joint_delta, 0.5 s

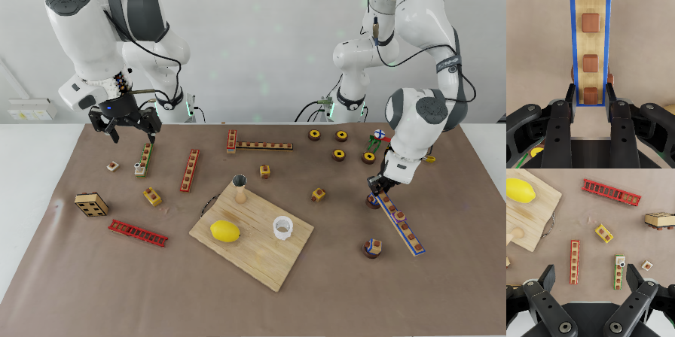R joints 3 -1 4 -95 -1 93 9, 549 -337 340, 0 -1 -100, -2 -100 1, 87. L joints 5 5 -15 -120 3 126 -25, 558 360 111, 0 2 -100, 29 -96 -2, 31. Camera 1043 -50 897, -59 1 -81, 1 100 1

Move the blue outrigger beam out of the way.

L526442503430464520873469
